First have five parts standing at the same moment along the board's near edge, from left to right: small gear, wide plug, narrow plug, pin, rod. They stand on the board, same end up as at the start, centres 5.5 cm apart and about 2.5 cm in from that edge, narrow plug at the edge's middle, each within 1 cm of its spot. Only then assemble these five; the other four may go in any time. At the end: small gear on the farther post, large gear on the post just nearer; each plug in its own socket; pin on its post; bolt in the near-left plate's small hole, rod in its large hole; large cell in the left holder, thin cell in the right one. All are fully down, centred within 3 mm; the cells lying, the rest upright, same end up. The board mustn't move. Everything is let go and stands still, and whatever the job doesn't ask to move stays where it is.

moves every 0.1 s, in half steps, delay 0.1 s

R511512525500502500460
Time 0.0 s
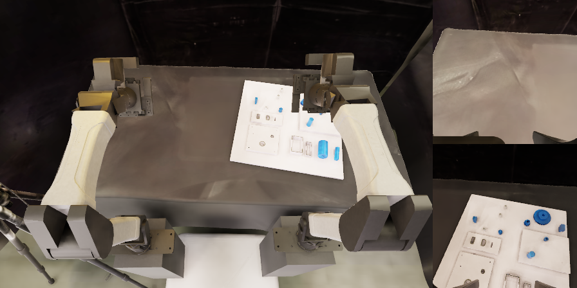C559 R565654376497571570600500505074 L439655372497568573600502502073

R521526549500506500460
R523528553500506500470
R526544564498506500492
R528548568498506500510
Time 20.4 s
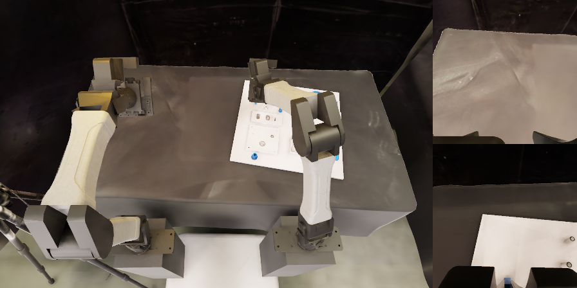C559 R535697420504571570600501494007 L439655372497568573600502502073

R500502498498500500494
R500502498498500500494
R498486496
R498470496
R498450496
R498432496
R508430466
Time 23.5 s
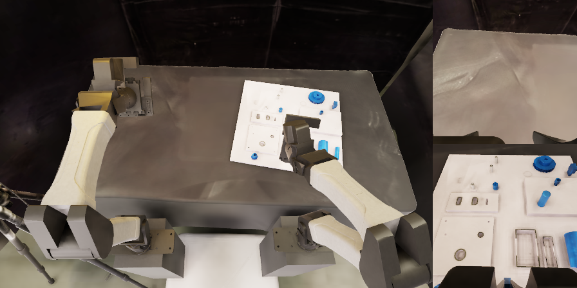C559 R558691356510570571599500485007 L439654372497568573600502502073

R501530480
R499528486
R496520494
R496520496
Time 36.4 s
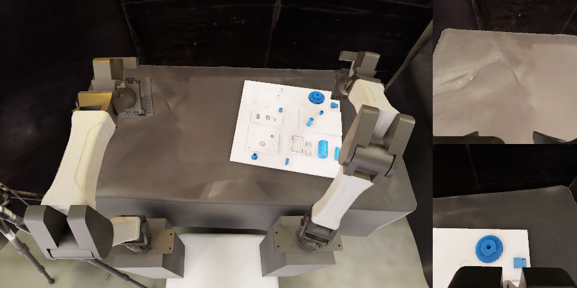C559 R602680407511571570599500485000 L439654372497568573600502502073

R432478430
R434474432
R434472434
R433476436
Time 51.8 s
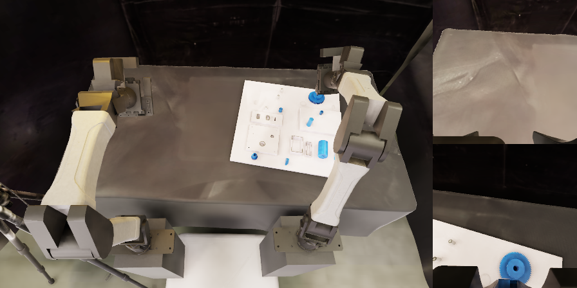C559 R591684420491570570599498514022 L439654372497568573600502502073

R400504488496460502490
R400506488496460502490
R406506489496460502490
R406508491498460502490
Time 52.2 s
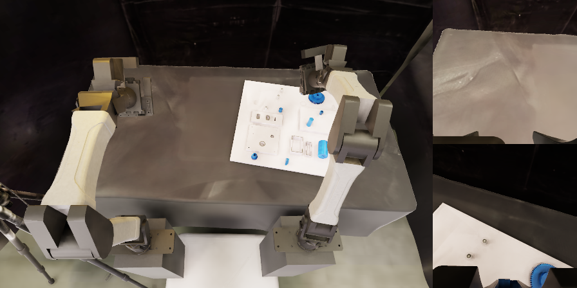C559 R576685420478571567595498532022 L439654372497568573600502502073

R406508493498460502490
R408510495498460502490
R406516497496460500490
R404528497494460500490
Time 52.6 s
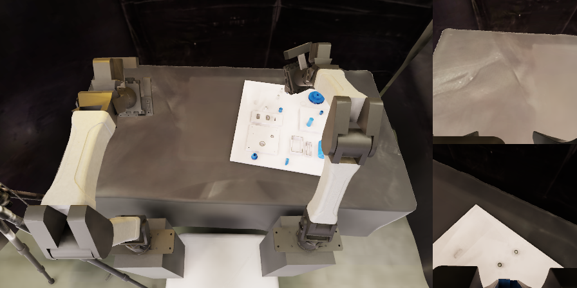C559 R561683421467570563587497549022 L439654372497568573600502502073

R408542495492460502490
R408558489488460501490
R411564487486460501490
R414560489488462499490
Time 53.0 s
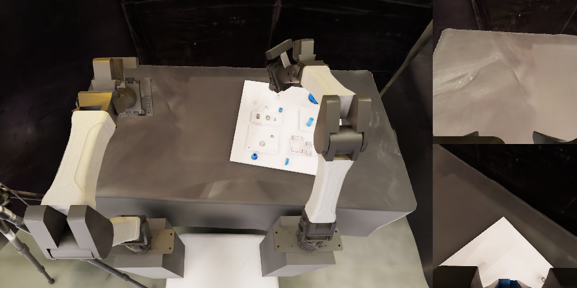C559 R547683422456569557577496564022 L439654372497568573600502502073

R420558492490468499490
R430556490490476501490
R444558491490484501490
R456556492490488501490
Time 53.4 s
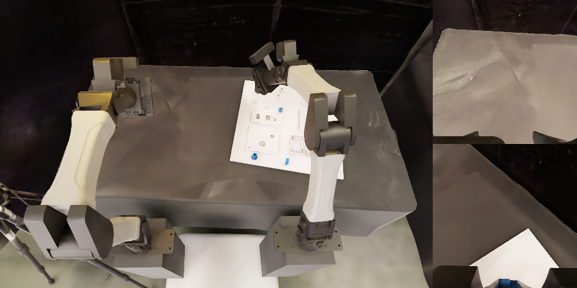C559 R535687422449570550567496574022 L439654372497568573600502502073

R466550494492492502490
R472544498494492502490
R480540501496494502490
R488542503
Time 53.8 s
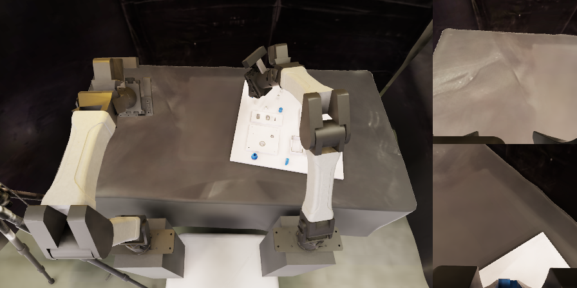C559 R530691421447572546564498577022 L439654372497568573600502502073

R492546504
R494550502
R496556500
R496554496494498502490
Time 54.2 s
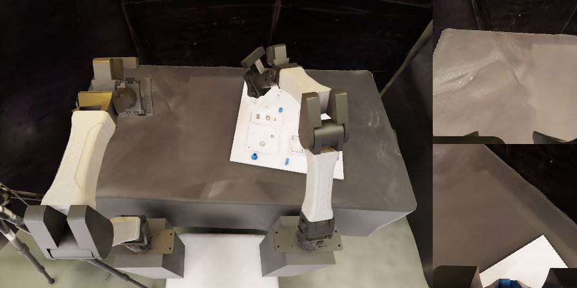C559 R529692423447571547564497577022 L439654372497568573600502502073

R496552492492498502490
R497552488492498500490
R497552488490498499490
R497552486490498499490
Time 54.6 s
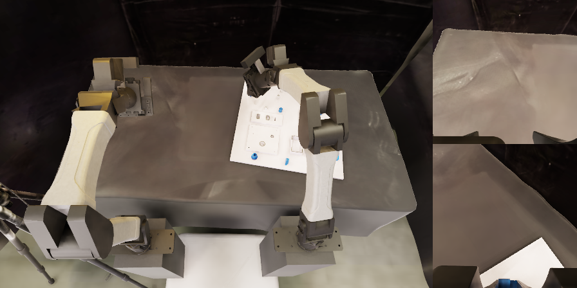C559 R529692424447570548564496577022 L439654372497568573600502502073

R499552486490498499490
R499548486490498499490
R499532488492498502490
R498510496
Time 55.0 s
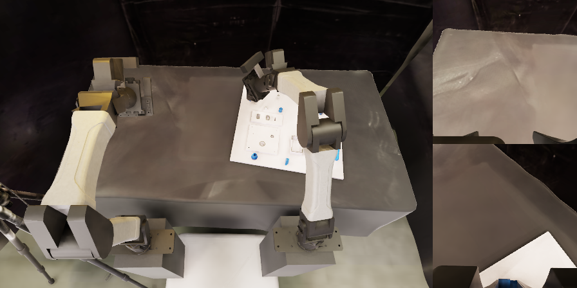C559 R529698422447572545564498577022 L439654372497568573600502502073

R496492500
R498488504
R498490504
R500490504
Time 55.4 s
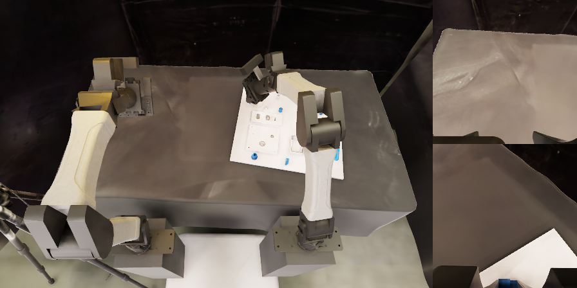C559 R528700421446572543563500578022 L439654372497568573600502502073

R502490504
R502490504
R502492504
R502492504
R502492504
R502492504
R502492504
R500492502
R500492502
R500492502
R500492502
R500492502
R500492502
R498496502
R496500502
R498502502
R498504502
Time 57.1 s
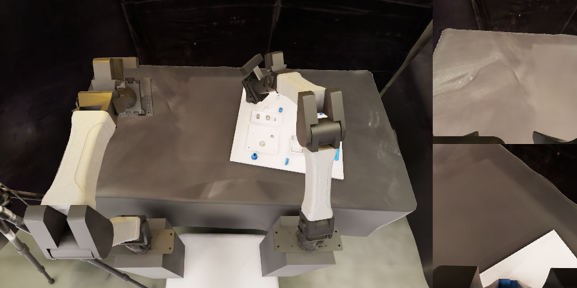C559 R528699422446572544563500578022 L439654372497568573600502502073

R498508500
R498510498
R498510496
R500512496
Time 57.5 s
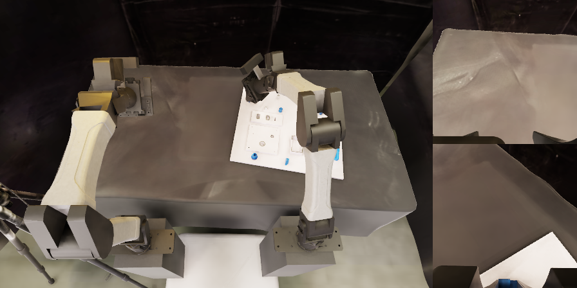C559 R528699422446571545563499578022 L439654372497568573600502502073

R500512494
R498512494
R500512494
R500512494
R500512494
R500512494
R500512494
R500512494
R500510494
R500508496
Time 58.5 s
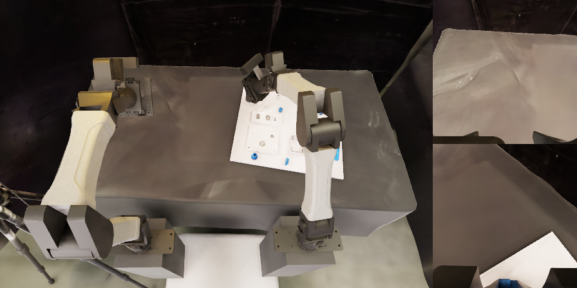C559 R528699422446571545563499578022 L439654372497568573600502502073

R500506498
R500504500
R500504500
R500504500
R500504500
R500504500
R500504500
R500504500
R502504500
R502504500
R502504500
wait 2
R500504500500500498520
R500504500500500498520
R500502500500500500519
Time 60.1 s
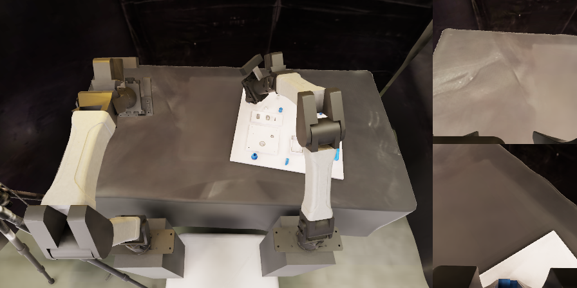C559 R528700422446572544563499578031 L439654372497568573600502502073

hold
hold
hold
hold
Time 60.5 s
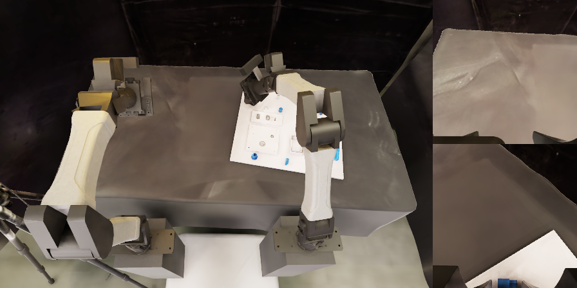C559 R528700422446572544563499578039 L439654372497568573600502502073

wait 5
R502484500
R504470500
R504452498
R504434498
R504416502
R504404502
R500416498508514498500
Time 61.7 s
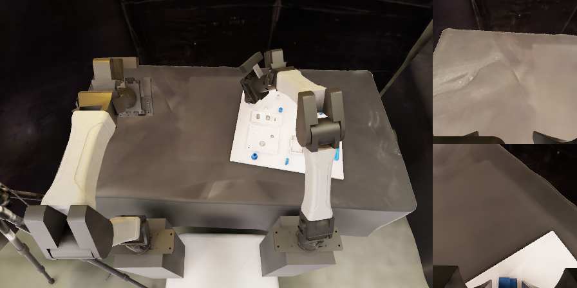C559 R528697422447573543563501578039 L439654372497568573600502502073

R496430492510528495500
R495444488513542491500
R494452496517548489500
R500454506521554489500
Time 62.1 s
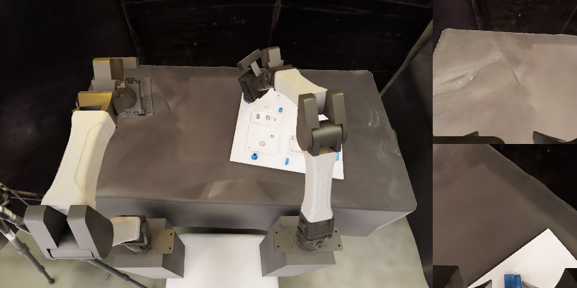C559 R526694419454575548571498571039 L439654372497568573600502502073

R509454515523558489500
R515452517525560491500
R515448517527562491500
R513448515527562491500
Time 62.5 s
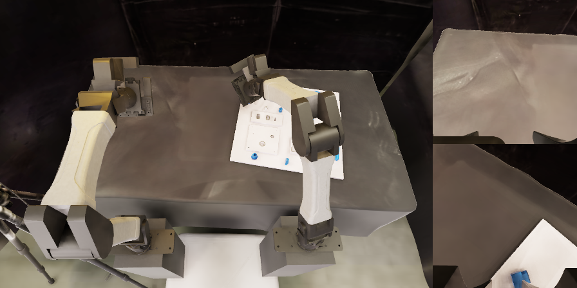C559 R525696417473576560584489553039 L439654372497568573600502502073

R513448513525562491500
R513448511525560491500
R518454509525560491500
R518460509528558496500
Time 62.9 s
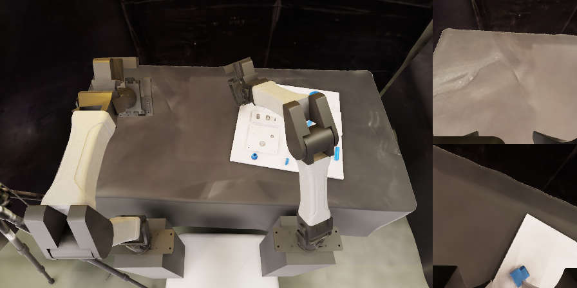C559 R523695417494572569594480529039 L439654372497568573600502502073

R516466509534556500500
R514474509540552504500
R514484503540552504500
R514482505542550506500
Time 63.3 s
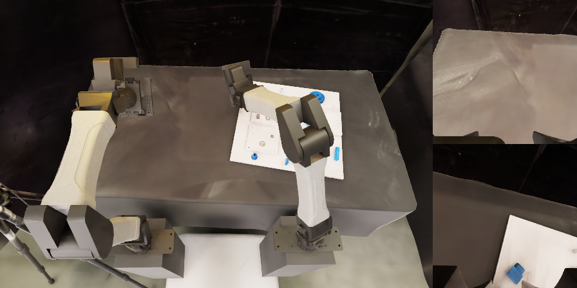C559 R524694416513563577597476503039 L439654372497568573600502502073

R509474511546550509500
R507478510548548509500
R510488507544548506500
R510492503542548506500
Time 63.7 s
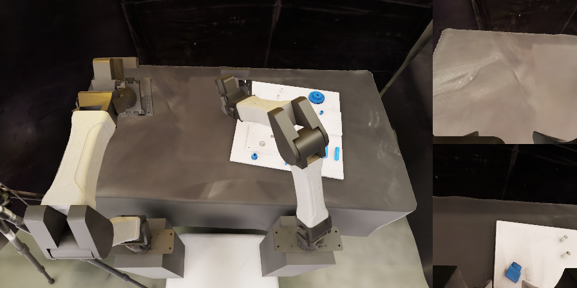C559 R523694416528548583596479479039 L439654372497568573600502502073

R512492501542548506500
R512490499544548508500
R514488499544548508500
R512490497542548506500
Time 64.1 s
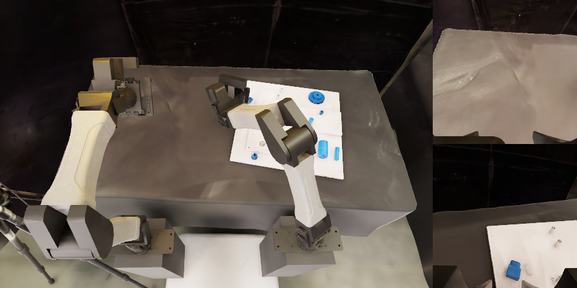C559 R522696415544534583590487458039 L439654372497568573600502502073

R510488499542546506500
R506480502534534506500
R504474504526522507500
R504468508520514507500
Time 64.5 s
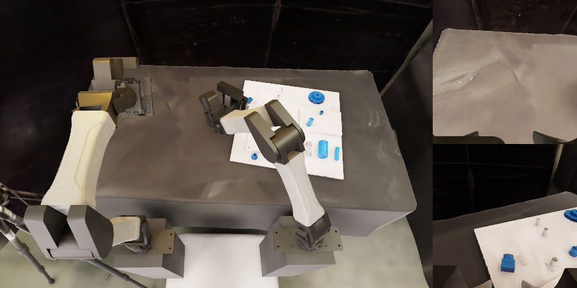C559 R523700413558523578581493442039 L439654372497568573600502502073

R501470510514510505500
R499472510512508505500
R497474510510506503500
R498478508508504502500
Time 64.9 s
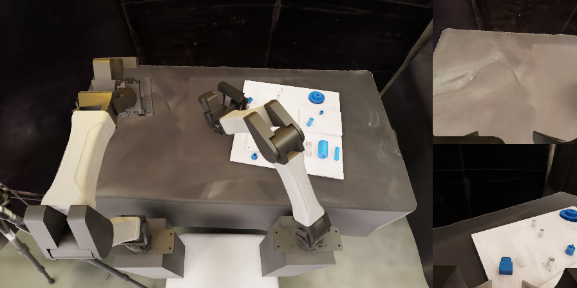C559 R524698413560520577579498439039 L439654372497568573600502502073

R498480508506504502500
R498482508506502502500
R498486506
R502496500
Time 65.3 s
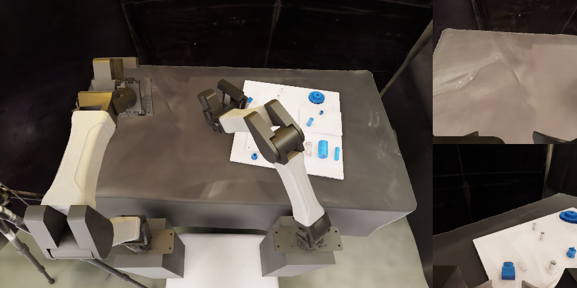C559 R523696415561519577578500438039 L439654372497568573600502502073

hold
hold
R506500504
R510502507
R513504511498500498500
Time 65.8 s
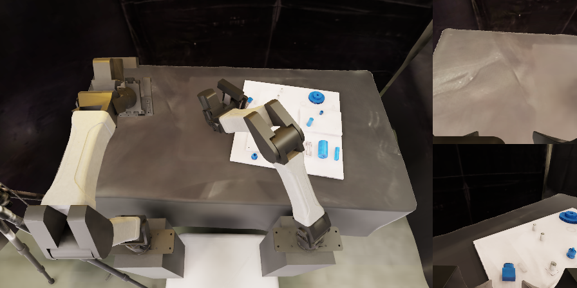C559 R523696415561518577578501438039 L439654372497568573600502502073

R515508513
R519510513
R523514517
R523518517494500498500
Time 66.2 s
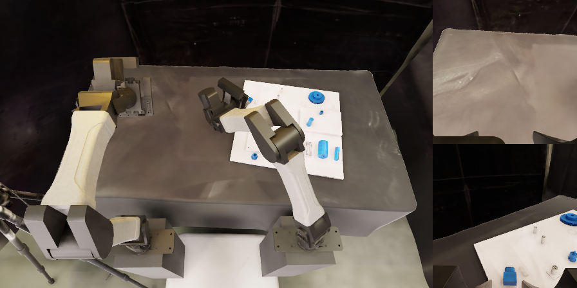C559 R524695416562517577578501437039 L439654372497568573600502502073

R521520517
R517522517
R513520519
R511518521
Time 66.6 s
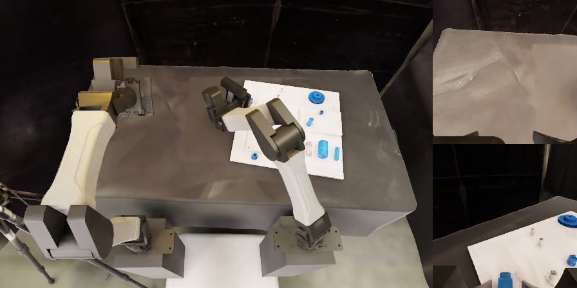C559 R527696417563517576577499436039 L439654372497568573600502502073

R509518519
R507520518
R505520518
R503518516
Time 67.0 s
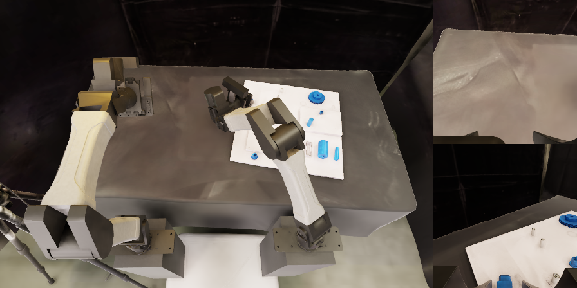C559 R528698419563517576577499436039 L439654372497568573600502502073

R503514514
R501508512
R501506512
R501508510
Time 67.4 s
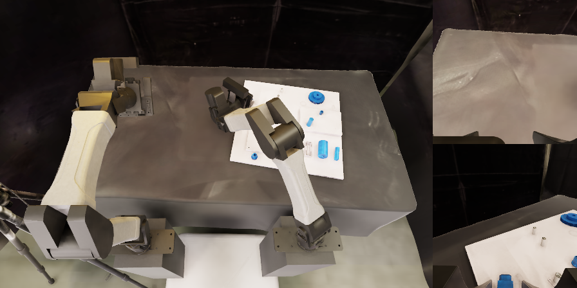C559 R528699419563517576577499436039 L439654372497568573600502502073

R501508510
R502508508
R502506506
R500504502
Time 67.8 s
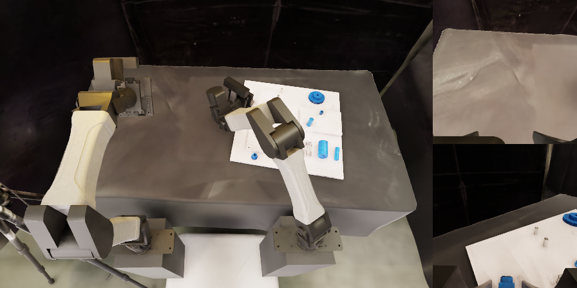C559 R529699420562518576578499437039 L439654372497568573600502502073

hold
hold
hold
hold
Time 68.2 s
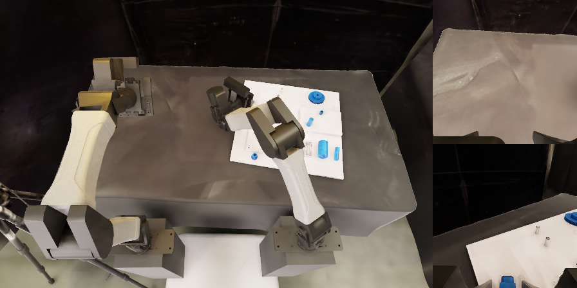C559 R529700421561519577578499438039 L439654372497568573600502502073

R500500500502502500461
R500500500500502500461
R500500498500502500474
R500500498500502500483
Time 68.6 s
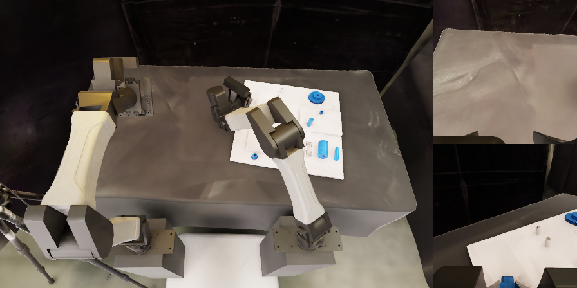C559 R528700421561519577578499438017 L439654372497568573600502502073

R502502496500502500483
R502500496500502500483
R502500496
R502500496
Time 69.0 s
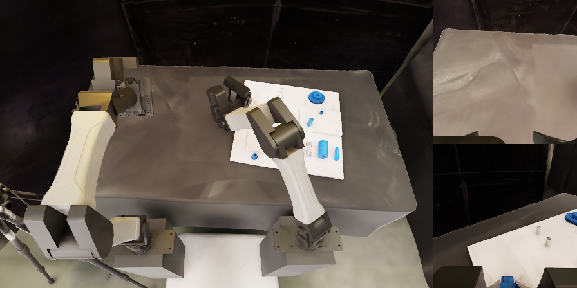C559 R528700421561519577578500438017 L439654372497568573600502502073

R502500496
hold
hold
hold
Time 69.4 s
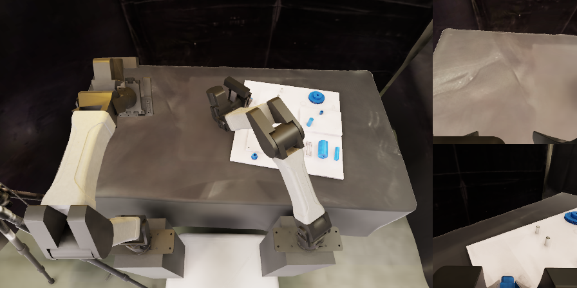C559 R529700421562519576578500437017 L439654372497568573600502502073

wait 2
R500486500
R498472498
R498458498
R498444500
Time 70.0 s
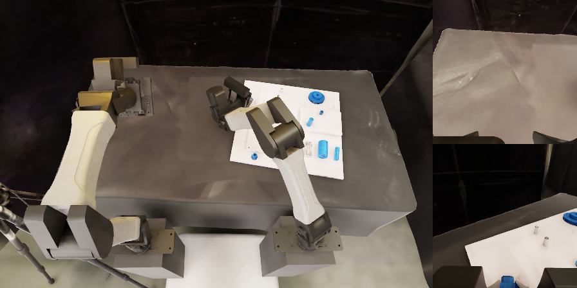C559 R529700420562519576577498437017 L439654372497568573600502502073

R500428500
R498414504506498504490
R501410490501498518490
R503416476492500534490
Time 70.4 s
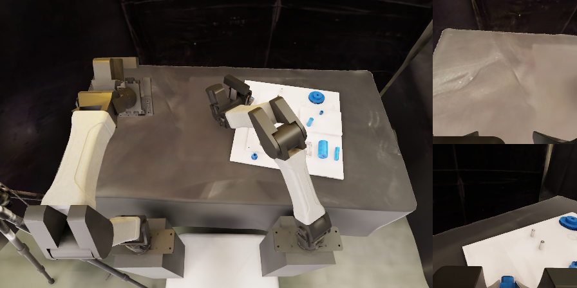C559 R530696419563520575577494437017 L439654372497568573600502502073

R504432460483498545490
R509450450479498551490
R516476437473498553490
R516494431467498552490
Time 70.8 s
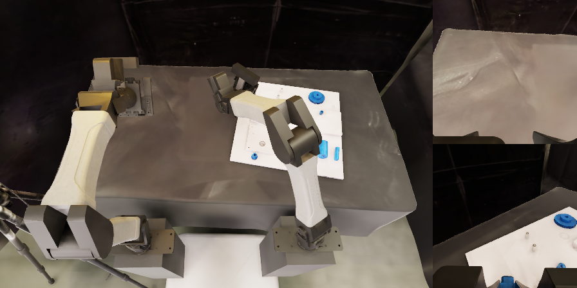C559 R531686415559535573577505436017 L439654372497568573600502502073

R510502428465498552490
R508502426467498554490
R504500424467496554490
R504500422467496554490
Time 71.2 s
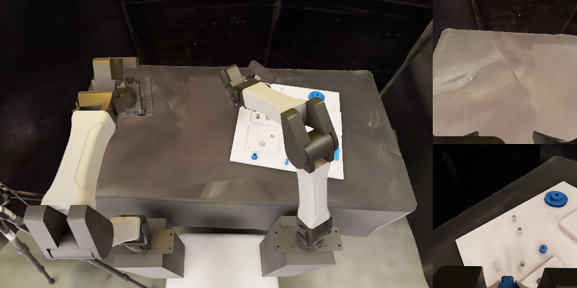C559 R534685406549558565574512434017 L439654372497568573600502502073

R502500422469502554490
R500502422471510552490
R501504420471516550490
R501504420471520548490
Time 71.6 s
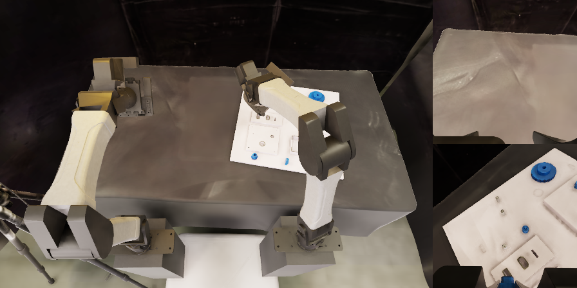C559 R537685397537576554568518429017 L439654372497568573600502502073

R503502418471524548490
R503500420471526548490
R501498420471526546490
R500498422473526547490
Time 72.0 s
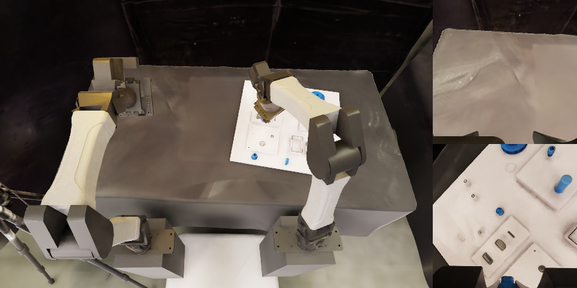C559 R540686387527589538554519418017 L439654372497568573600502502073

R498500422473526547490
R498500422473528547490
R496498426475528547490
R496498428477528547490
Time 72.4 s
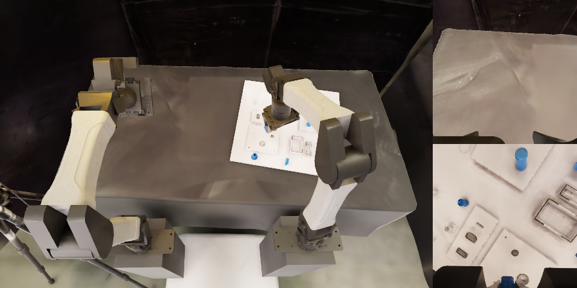C559 R543688376514597521537514408017 L439654372497568573600502502073

R496500430477528547490
R494500432477528547490
R494504436479526547490
R491506439481524545490
